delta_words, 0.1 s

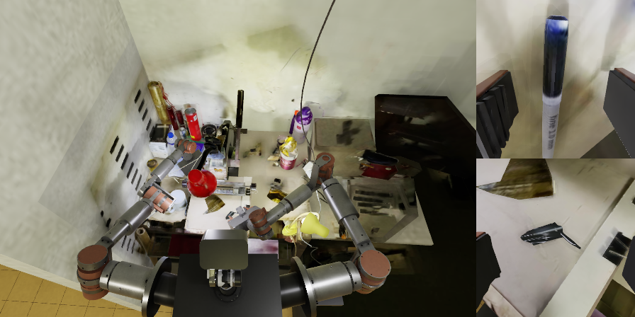R -25 1173 502, -37 73 58, 85 0 53, 71. L -258 1354 845, 22 98 2, 80 -19 56, 51. Camera 1373, -2 82 57, 100 2 0

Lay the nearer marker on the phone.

R right 0 open 1 L left 1 down 3 near 1 tipaway 0 close 10
